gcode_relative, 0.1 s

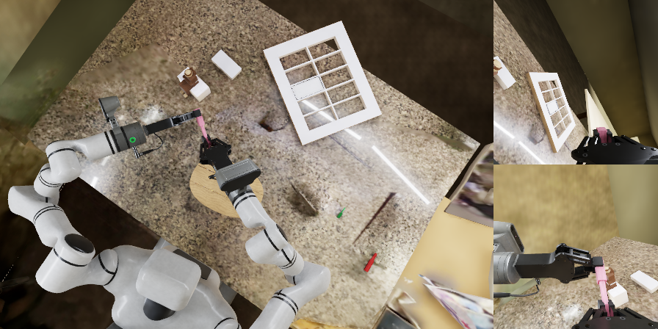R 391 117 264, 44 80 -41, 76 -58 -29, 8. L 434 169 291, 76 -58 -29, 1 -43 90, 14. Camera 292 -54 1163, 10 5 -99, 48 -88 1

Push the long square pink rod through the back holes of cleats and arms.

T1 G91 G1 X0.0 Y0.0 Z0.0 A0.0 B0.0 C0.0 S0.0
T2 G91 G1 X0.0 Y-0.3 Z0.0 A0.0 B0.0 C0.0 S25.8
